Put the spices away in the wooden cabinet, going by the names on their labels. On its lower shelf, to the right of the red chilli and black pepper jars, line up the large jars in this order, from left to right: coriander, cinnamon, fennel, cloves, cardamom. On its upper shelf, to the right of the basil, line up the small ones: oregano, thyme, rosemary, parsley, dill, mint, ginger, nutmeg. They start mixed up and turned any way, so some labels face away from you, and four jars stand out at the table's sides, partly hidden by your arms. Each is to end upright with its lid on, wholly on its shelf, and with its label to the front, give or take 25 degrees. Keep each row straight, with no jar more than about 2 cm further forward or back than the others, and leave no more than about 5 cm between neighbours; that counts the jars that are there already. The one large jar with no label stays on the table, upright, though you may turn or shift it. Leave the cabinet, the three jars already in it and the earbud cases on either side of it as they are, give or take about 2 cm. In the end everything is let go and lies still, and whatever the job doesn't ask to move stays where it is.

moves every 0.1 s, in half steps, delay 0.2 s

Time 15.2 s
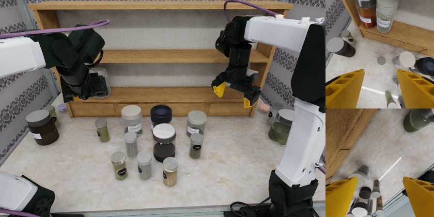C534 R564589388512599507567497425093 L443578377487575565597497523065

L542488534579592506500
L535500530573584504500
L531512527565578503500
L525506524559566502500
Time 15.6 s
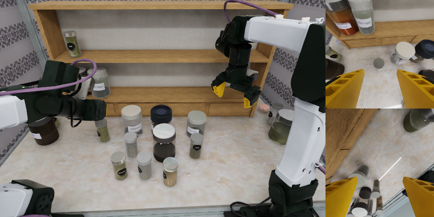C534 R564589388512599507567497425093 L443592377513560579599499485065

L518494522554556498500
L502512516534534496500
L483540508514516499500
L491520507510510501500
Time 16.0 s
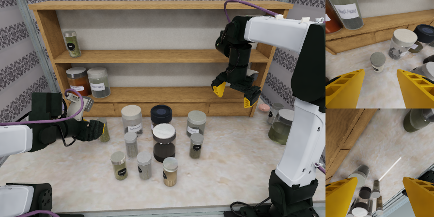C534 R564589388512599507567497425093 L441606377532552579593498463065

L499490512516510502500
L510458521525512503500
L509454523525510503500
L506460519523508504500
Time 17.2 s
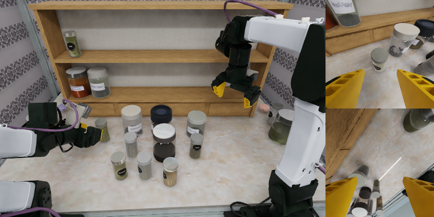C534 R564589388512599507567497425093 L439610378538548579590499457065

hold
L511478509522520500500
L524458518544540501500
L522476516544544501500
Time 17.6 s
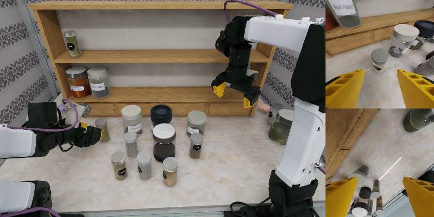C534 R564589388512599507567497425093 L439610378538547580590500457065

L520506502534542500500
L513532493522536498500
L507544489514532497500
L500560484495518494500
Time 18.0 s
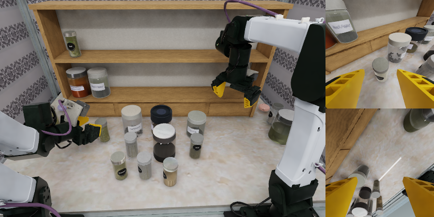C534 R564589388512599507567497425093 L440608382551533579582507444065

L498572478479508490500
L502552478481504492500
L504538481485502494500
L506522485492502497500
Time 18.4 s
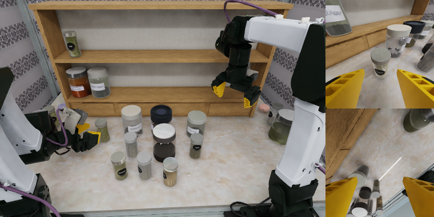C534 R564589388512599507567497425093 L438616381558533575578504438065

L508520485492502497500
L508524483490502497500
L508524483487502495500
L508522483489502495500
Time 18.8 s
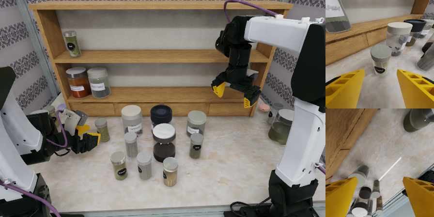C534 R564589388512599507567497425093 L438617381558533574578503438065

L506518485492502497500
L505514489494500497500
L502506496
hold
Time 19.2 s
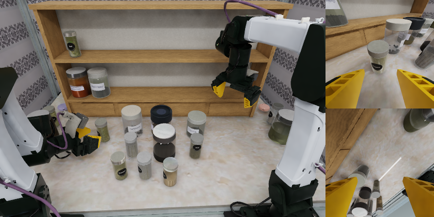C534 R564589388512599507567497425093 L439619379559535573578500437065

hold
hold
L497482525512496501500
L491464547526492501500
L494466561528490499500
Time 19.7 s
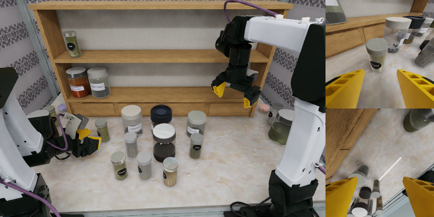C534 R564589388512599507567497425093 L439620379559535573578499437065

L497470571530488499500
L510480573524488497500
L516488575522490498500
L522506552508494497500
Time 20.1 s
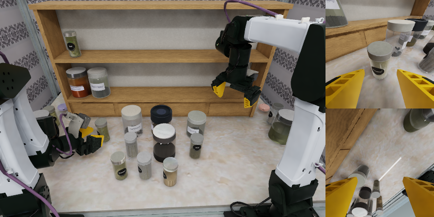C534 R564589388512599507567497425093 L441621384560530575578500438065

L522526532496496498500
L508518519496494500500
L498508520500494502500
L488494523504492502500
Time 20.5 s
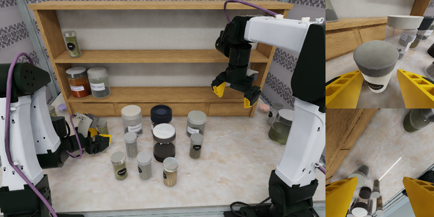C534 R564589388512599507567497425093 L446625387562530573577498436065

L489490525506492501500
L488492523506492501460
L490492523506492501460
L492492519504494502460
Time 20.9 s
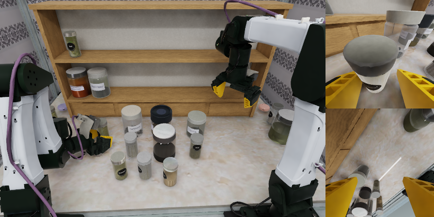C534 R564589388512599507567497425093 L447626387562531572576497436065

L493494513504494502460
L497494508502498502460
L498494504502500502460
L499498490492500499490
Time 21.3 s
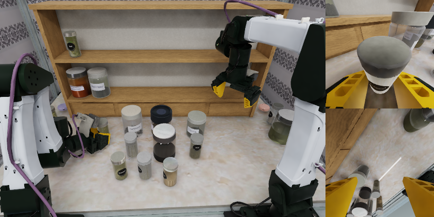C534 R564589388512599507567497425093 L445626390559530575579498438043

L495502476477500496490
L486480483474490497490
L477458494472480499490
L460436506474458503490
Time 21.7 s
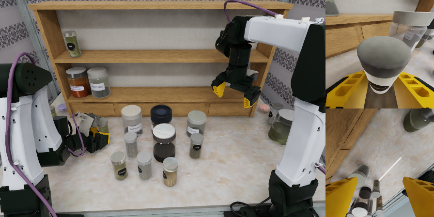C534 R564589388512599507567497425093 L445625390559532574579496439043

L449428513472440505490
L445412516477426507490
L445402514481422508490
L443384512485418510490
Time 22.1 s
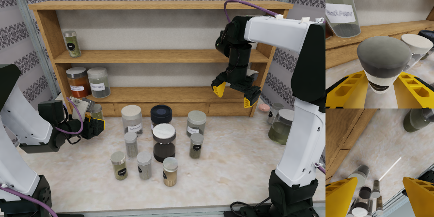C534 R564589388512599507567497425093 L441609392543535583589496455043

L439370513489416511490
L443370514489418511490
L443376516489418513490
L449372513493424511490
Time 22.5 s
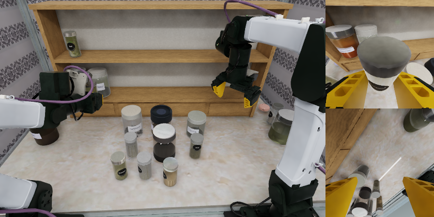C534 R564589388512599507567497425093 L438589397517536592598499482043

L457364513495428511490
L474368517501442506490
L488370519506456501490
L493408533508472499490
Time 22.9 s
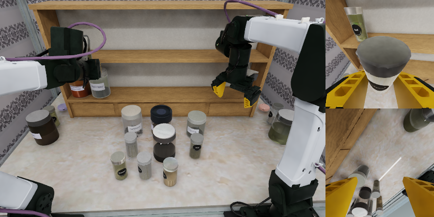C534 R564589388512599507567497425093 L436563403486534593599503514043

L499440546508486499490
L493492549500492502490
L489522545492494505490
L485516528496496502490
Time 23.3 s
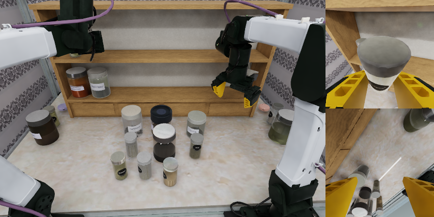C534 R564589388512599507567497425093 L438543410473527593596499528043

L485492514
L490474503506498499490
L494470501508500499490
L494470501508500499490
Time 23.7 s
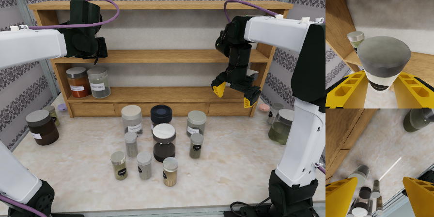C534 R564589388512599507567497425093 L438550416471532590595503530043

L494472501506500499490
L494474499506500499490
L494478499
L498490498
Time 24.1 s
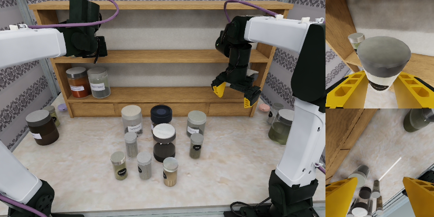C534 R564589388512599507567497425093 L438548416471531590595502530043

L500492498
L500492498
L500492498
L500494496
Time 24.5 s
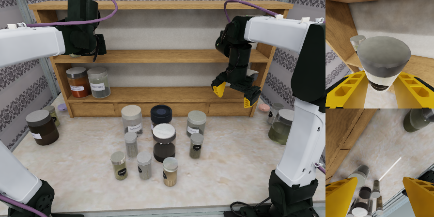C534 R564589388512599507567497425093 L437547416471531591595502530043

L500496496
L498494496
L500496496
L498496498
L498496498
hold
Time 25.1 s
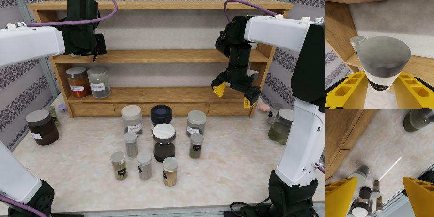C534 R564589388512599507567497425093 L437547416471530591596502530043

hold
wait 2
L497502526506500497490
L492504555510502497490
L489524570508502497490
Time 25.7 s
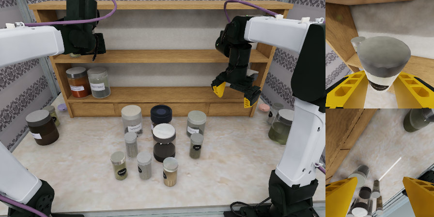C534 R564589388512599507567497425093 L437546416471530591596502530043

L494554577
R483496496512488497474 L504576572492504501490
R467494489523476493474 L507578568488504503490
R435496459533460490487 L508570559488502503490
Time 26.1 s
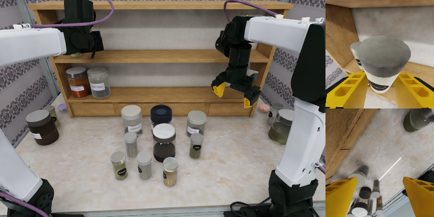C534 R564589388512599507567497426087 L433547423470526592595499531043

R411486439541446492500 L508556557490502503490
R397482424546440493500 L506538552
R395486423546440497500 L505528546
R393498421542440500500 L503518532498500500490
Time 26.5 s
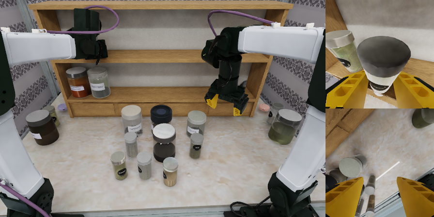C534 R552592377514598516582498442068 L434555431471530591595501530043

R391502421540442502500 L504512520500500500490
R385512420539444504500 L506514515
R379522418537444504500 L505520513
R387524420533446509500 L503522514
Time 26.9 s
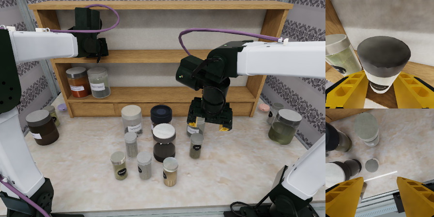C534 R536594361509595531597499475068 L433554433471529591595501530043

R393522425532450513500 L503520514
R413522439525458511500 L505520513496500500516
R426522450521464510500 L505522513496500500516
R452518463517474504500 L503520514496500500515
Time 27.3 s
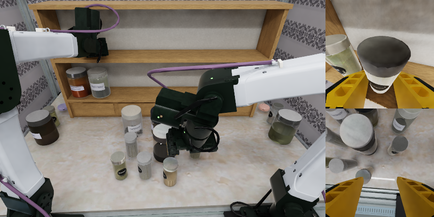C534 R517601341494590543599499516068 L434554433471529591595501530043

R472518467512478499500 L503526510492500503500
R484510484510486499500 L503532506490500503500
R492504497510494501500 L502526500492500503500
R493498507509498505500 L500516498494500501500
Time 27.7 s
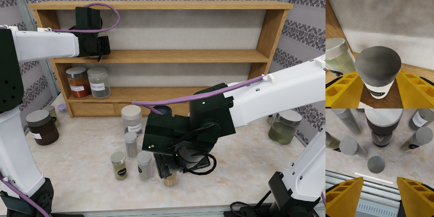C534 R511605332488589544595497531068 L434554435471527592595500530059

R493496509509498505500 L500516498494500501500
R491496509509498505500 L500516498494500501500
R491496507509498505500 L500516498494500501500
R493496507507498505500 L500516498494500501500
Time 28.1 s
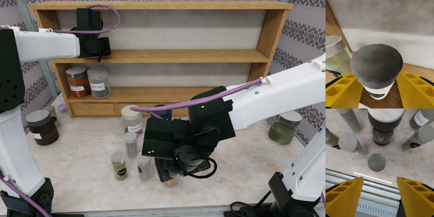C534 R511605332489589544595496532068 L434554435471527592595500530059

R494496505504498504500 L500516498494500501500
R496494502 L500514498494500501500
R496494502 L500514498494500501500
R498496500 L500512498
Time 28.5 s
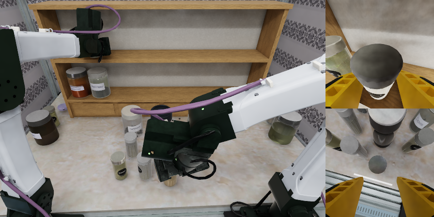C534 R510605333487587547595497532068 L434554435471528592595500530059

R500496500 L500510498
L502506498
hold
hold
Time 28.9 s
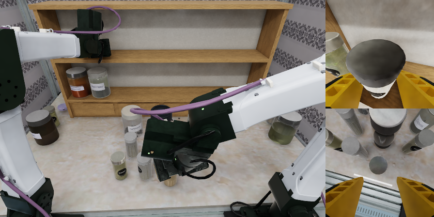C534 R510605333487587548595497532068 L434556435471529591595501530059

hold
hold
hold
hold
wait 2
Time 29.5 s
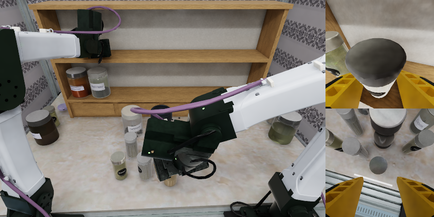C534 R510605333486587548595497533068 L434556435471530591595501530059

hold
R469516509501496510500 L499490470500496500500
R438532519502492520500 L500482442498492502500
R439558533502492516500 L505468411500492502500
R453578545501496508500 L512444386504492500500
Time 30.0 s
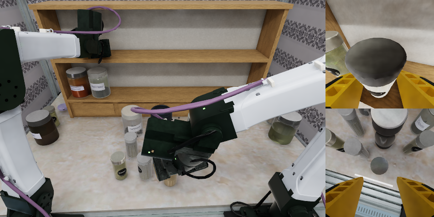C534 R508605333483586548594499534068 L434557434471531591595502530059

R486582540497502494500 L516438404508496497500
R511574529494504485500 L517452432508498497500
R509548513495502488500 L504482461
R505532506495502492500 L496506478
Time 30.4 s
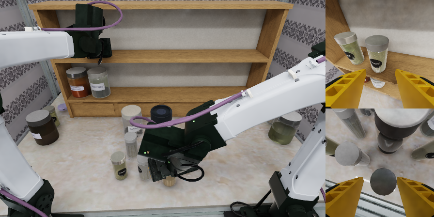C534 R505614339481585549594501534068 L438552423472531591596502529059

R500526502495500494500 L490508481498494502500
R500524502496500496500 L490498483
R500524502496500496500 L490496485
R500524500496500496500 L492490485
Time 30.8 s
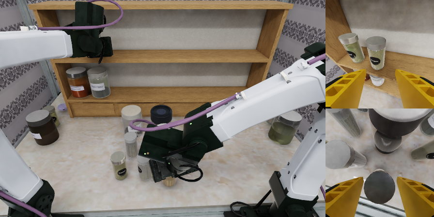C534 R506616340484586549594498533068 L440551420472530591596502529059

R502520500496500496500 L493490487
R500512500 L495488488
R500506500 L495488492
L498492498
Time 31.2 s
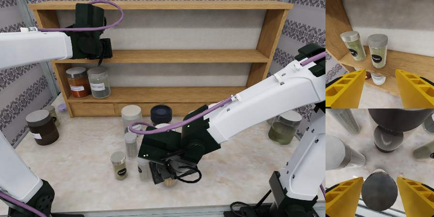C534 R506619340485587548594497534068 L439551419471530591595502530059

hold
hold
L502502502
hold
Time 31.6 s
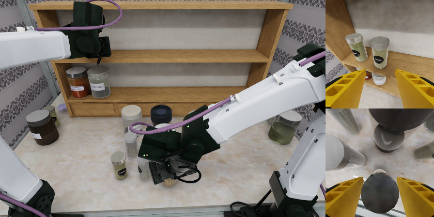C534 R506619340485587547594498534068 L439550418470529591595502531059

R502502500500502498460
R502500500500502498460
R502500500500500498460
R502500500500500498460
R502500500500502498460
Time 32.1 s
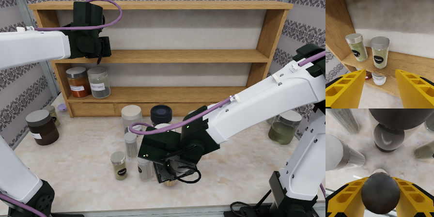C534 R506620340485587547594498534043 L439550418470529591595502531059

R502500500500502498460
hold
hold
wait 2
R511470493499496494490
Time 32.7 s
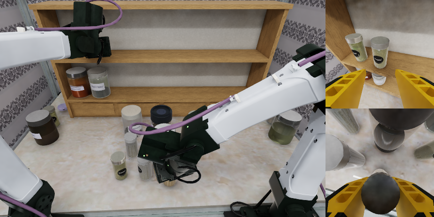C534 R506620340485587547594498534043 L439550418470529591595502531059

R524444483499490490490
R540434500500478496490
R544426519501466508490
R578436532501452514490
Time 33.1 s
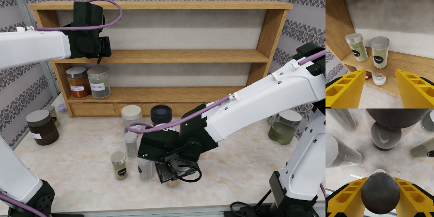C534 R508619340490588546594493534043 L439550418470529591595502531059

R615462538503444510490
R623482537505442506490
R605486539507442507490
R573486546511444509490
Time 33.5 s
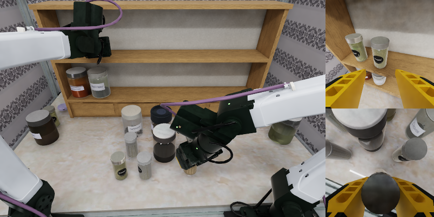C534 R525611346481589542588497547043 L439550418470529591595502531059

R556488552511444509490
R546478570519442508490
R544462590528442513490
R558464606527444511490
